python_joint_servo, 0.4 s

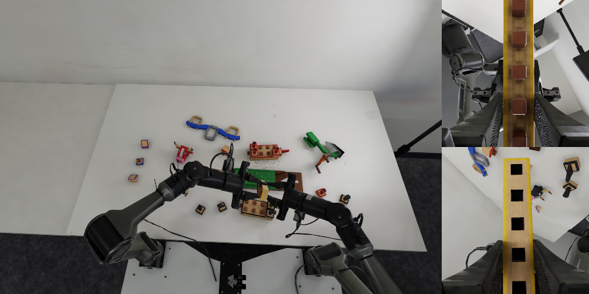R joints 19 46 -33 59 43 77, 179 -96 248, 45 77 -45, -86 23 -46, 31. L joints -41 81 -58 -80 48 -54, 168 -74 279, -5 -94 -35, 86 -21 46, 31. Camera -81 34 996, 48 3 -88, 4 -100 -1
right.servo_j([0.333, 0.803, -0.575, 1.035, 0.744, 1.349])
right.gripper.move(0.031)
left.servo_j([-0.724, 1.412, -1.020, -1.394, 0.831, -0.935])
left.gripper.move(0.031)

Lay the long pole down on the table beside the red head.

right.servo_j([0.328, 0.806, -0.568, 1.048, 0.749, 1.330])
right.gripper.move(0.060)
left.servo_j([-0.724, 1.413, -1.020, -1.394, 0.831, -0.935])
left.gripper.move(0.000)
